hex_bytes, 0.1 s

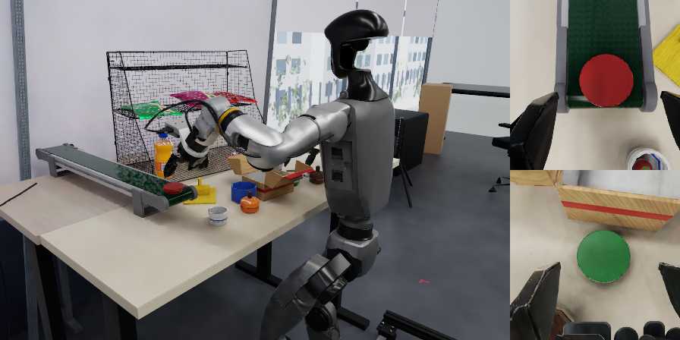R 136 385 1199, -40 76 -50, -78 1 63, 70. L -182 305 902, -51 76 41, 63 0 78, 69. Camera 443, 0 32 95, 100 -1 0

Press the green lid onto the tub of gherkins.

7EF7FC84A7EB7FD7FD23D800800800800800800222
